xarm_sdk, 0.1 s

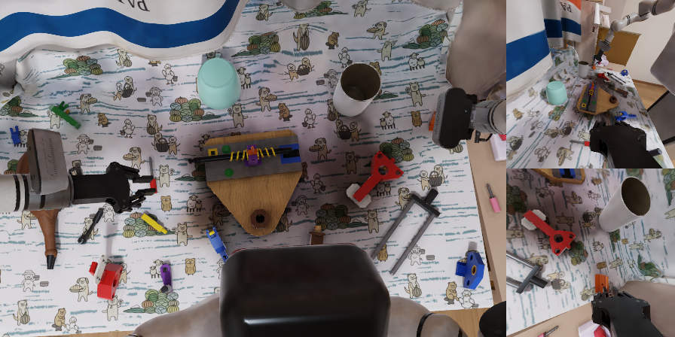R 373 -401 65, 31 -4 -95, 94 -15 31, 19. L 258 211 149, 10 -79 -61, -96 -23 13, 20. Camera 109 28 964, 20 -1 -98, -7 -100 0
right.set_servo_cartesian([373.5, -401.2, 65.4, 162.0, -0.3, 80.8])
right.set_gripper_position(257)
left.set_servo_cartesian([257.5, 211.1, 148.7, 167.5, -51.6, -66.9])
left.set_gripper_position(259)

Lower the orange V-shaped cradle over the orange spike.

right.set_servo_cartesian([375.9, -402.3, 59.4, 162.0, -0.1, 80.9])
right.set_gripper_position(265)
left.set_servo_cartesian([257.6, 211.2, 148.7, 167.5, -51.6, -66.9])
left.set_gripper_position(254)
